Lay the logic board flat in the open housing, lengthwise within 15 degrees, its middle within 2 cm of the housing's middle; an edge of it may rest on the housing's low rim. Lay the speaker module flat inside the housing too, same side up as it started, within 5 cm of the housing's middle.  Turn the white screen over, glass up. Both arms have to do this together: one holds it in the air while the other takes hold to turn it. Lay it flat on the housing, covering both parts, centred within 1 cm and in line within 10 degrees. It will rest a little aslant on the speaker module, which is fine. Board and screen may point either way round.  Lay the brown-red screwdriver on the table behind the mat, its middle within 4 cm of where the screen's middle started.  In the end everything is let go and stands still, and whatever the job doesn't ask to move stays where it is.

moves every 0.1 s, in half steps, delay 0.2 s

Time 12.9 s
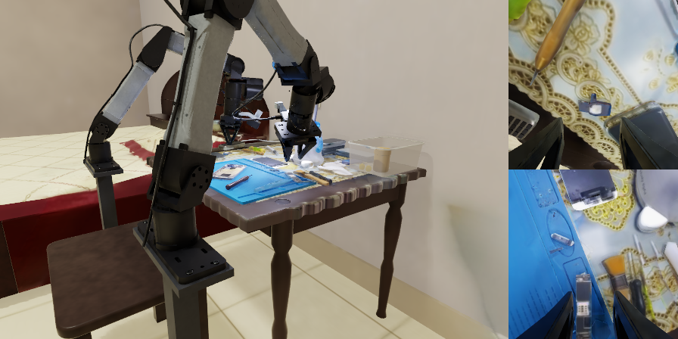C516 R525550450493588547596494527036 L482550521495600504490503401049

R489580472484500512500 L495550495501506513500
R491574473486500513500 L499542496501504511500
R489572472486500513500 L497544495501504511500
R489568472486502513500 L499542496502504509500
R489568472486502513500 L499542496502504509500
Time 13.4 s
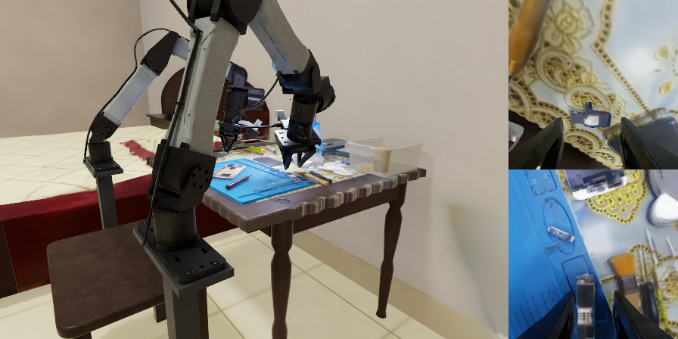C516 R525556449490589544596497528036 L480556520489599502488500401049

R489566472487502511500 L499538496502504509500
R491548481492502508500 L505524497501502504500
R492532485494502507500 L510510501500500500500
R492532485494502507500 L513508499
R492532485492502506500 L515510500
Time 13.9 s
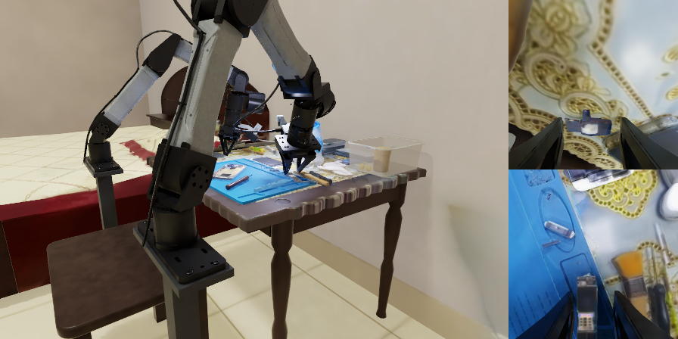C516 R525559449489590543596498528036 L480559520486599501488499401049

R492532485492502506500 L515510500
R494532484492504506500 L515510500
R494532484492504506500 L515510500
R494532484492504506500 L515510500
R495532482492504506500 L513508499
R494532484492504506500 L509508498
R494532484492504506500 L506504500
R494532484492504506500 L506502502
R494532484492504506500 L506502502
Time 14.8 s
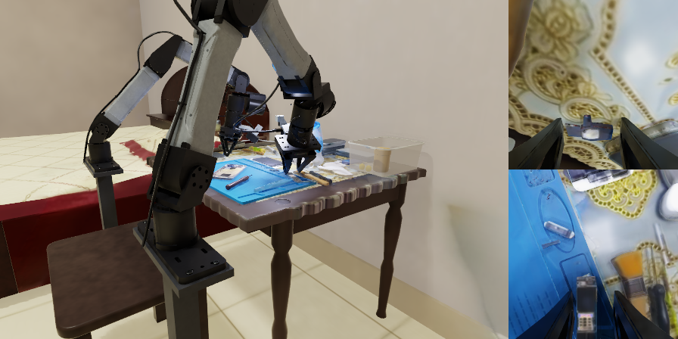C516 R525559449489590543596498528036 L480560520486599501488499401049

R496532484492504506500 L504502499
R494532484492502506500 L504502499
R494528486494502507500 L504502501
R494526486495502505500 L504502501
R493526488495502505500 L504502501
R495524488495502505500 L504502501
R497522489495502505500 L504502501
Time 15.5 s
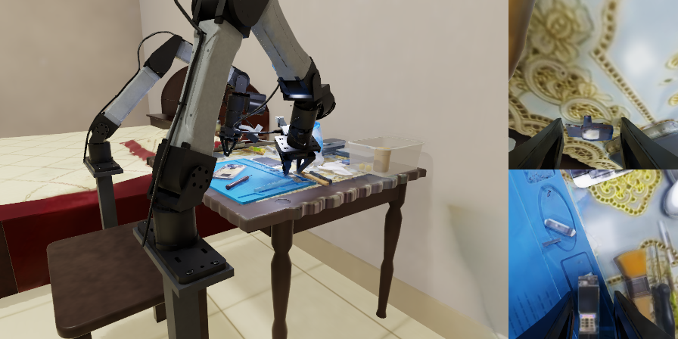C516 R524559449488590542596499528036 L480560520486599501488499401049

R496522491495502505500
R496522491495502505500
R496522491495502505500
R496522491495502505500
R496522491495502505500
R496518491
